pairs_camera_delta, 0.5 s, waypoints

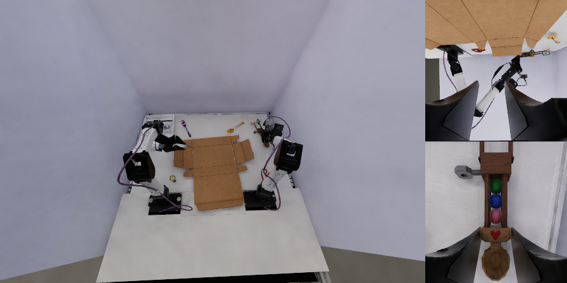R 417 -30 1092, -4 -25 97, 98 -22 -1, 40. L -192 34 885, 61 42 67, 3 -86 51, 37. Camera 957, 1 -54 -84

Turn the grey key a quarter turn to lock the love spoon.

R: position x=-5 y=+10 z=+11 rotation rx=-0.3 ry=-1.9 rz=-0.1 grip=-40 | L: position x=+0 y=+0 z=+0 rotation rx=+0.1 ry=+0.0 rz=+0.0 grip=+1
